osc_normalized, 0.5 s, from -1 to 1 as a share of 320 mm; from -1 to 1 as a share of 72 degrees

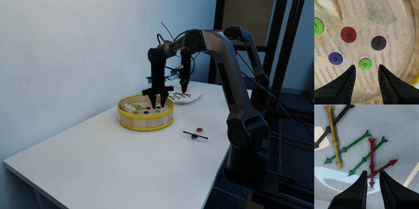R 398 -251 39, -1 0 -100, 24 -97 0, 20. L 382 98 67, 0 -1 -100, -60 -80 1, 34. Camera -8 784 399, 46 -80 -38, -87 -50 0

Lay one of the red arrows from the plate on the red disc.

[-0.002, 0.003, -0.009, 0.000, 0.000, 0.000, 0.58, 0.001, -0.001, 0.000, 0.000, 0.000, 0.000, 0.31]
